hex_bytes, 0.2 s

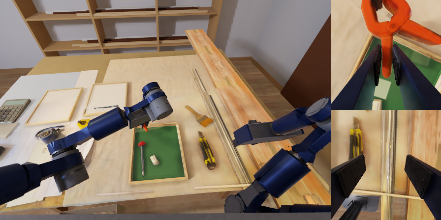R 289 502 332, -4 93 37, 99 0 12, 60. L -105 555 466, -20 92 34, 86 0 51, 15. Base. Head 0 46. Camera 640, -1 70 71, 100 1 0

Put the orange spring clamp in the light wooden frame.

80080080080080080051D46D8CC7CB7327DC9DDFFA800800800800800
